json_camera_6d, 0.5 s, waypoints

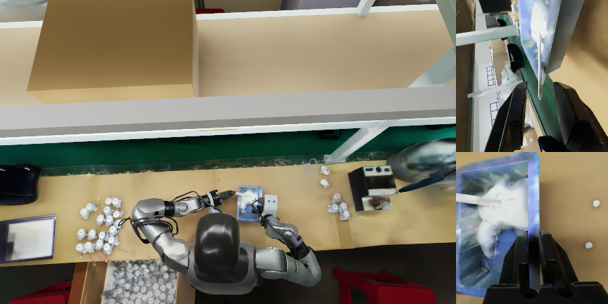R 129 224 1067, -18 -25 95, 96 15 22, 8. L 16 168 1069, 88 -20 42, -36 29 89, 25. Camera 1141, -1 -33 -94
{"right": {"position": [0.129, 0.224, 1.067], "rotation": [0.203, -0.955, -0.216, 0.963, 0.154, 0.223], "gripper": 0.008}, "left": {"position": [0.016, 0.168, 1.069], "rotation": [0.298, 0.937, -0.181, -0.359, 0.286, 0.889], "gripper": 0.025}}

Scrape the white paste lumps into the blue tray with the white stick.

{"right": {"position": [0.129, 0.224, 1.067], "rotation": [0.202, -0.955, -0.217, 0.963, 0.153, 0.224], "gripper": 0.000}, "left": {"position": [0.022, 0.169, 1.069], "rotation": [0.288, 0.940, -0.183, -0.358, 0.283, 0.890], "gripper": 0.016}}
